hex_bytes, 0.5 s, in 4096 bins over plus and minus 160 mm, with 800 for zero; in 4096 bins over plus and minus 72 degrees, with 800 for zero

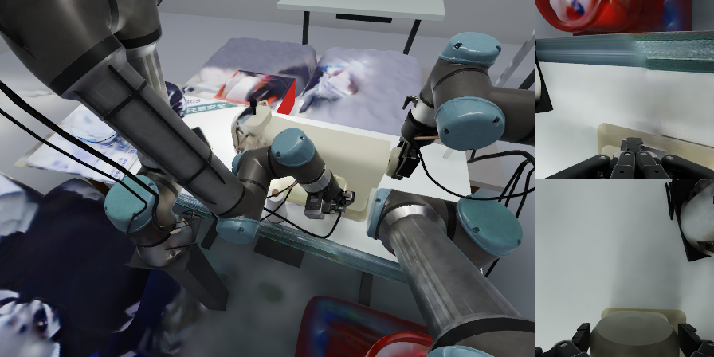R 319 503 435, 0 100 8, -36 7 -93, 88. L 171 606 369, 47 88 7, -85 42 32, 0. Camera 664, -4 78 62, 100 5 0

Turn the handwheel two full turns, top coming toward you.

7FB82F7DE3F080A823002800800800800800800FF0
